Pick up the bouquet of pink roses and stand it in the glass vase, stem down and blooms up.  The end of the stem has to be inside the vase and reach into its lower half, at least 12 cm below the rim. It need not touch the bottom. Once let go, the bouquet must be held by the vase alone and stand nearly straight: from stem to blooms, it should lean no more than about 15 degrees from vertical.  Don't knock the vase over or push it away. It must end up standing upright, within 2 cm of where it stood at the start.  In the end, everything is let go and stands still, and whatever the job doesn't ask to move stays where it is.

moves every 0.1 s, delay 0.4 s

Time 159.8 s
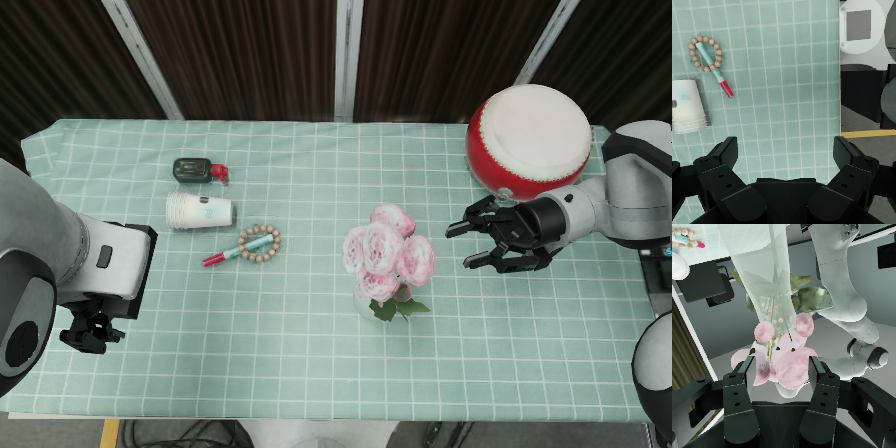C569 R546667309406488467535474410048e585592253 L433650285501600497491497400085e423563169

R502496501
R501497501
R499498501
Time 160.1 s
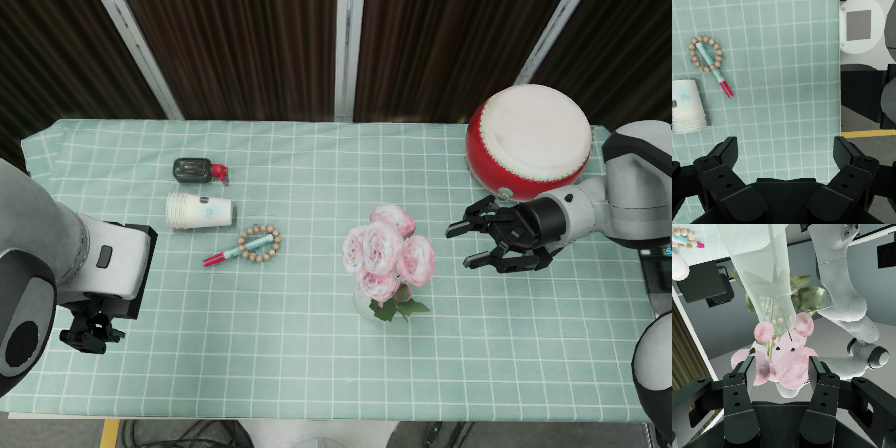C569 R547667309406488467535474410048e585592253 L433650285501600497491497400085e423563169

R498499501
R497499501
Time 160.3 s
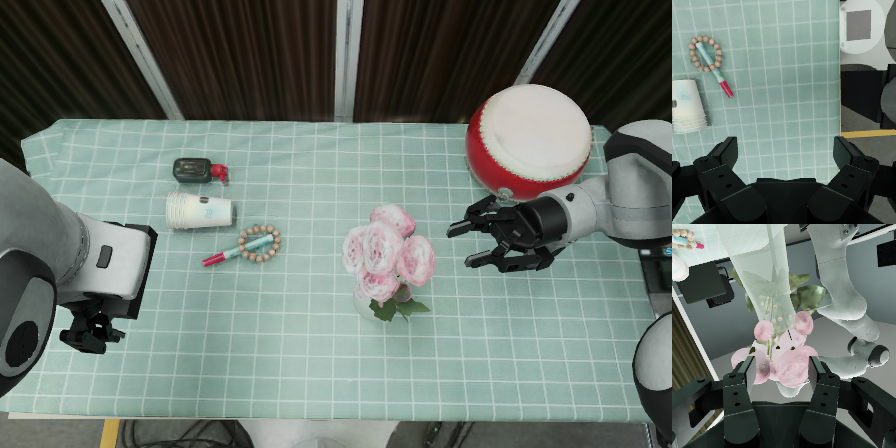C569 R547667309406488467535473410048e586592253 L433650285501600497491497400085e423563169

R498499501
R498499501
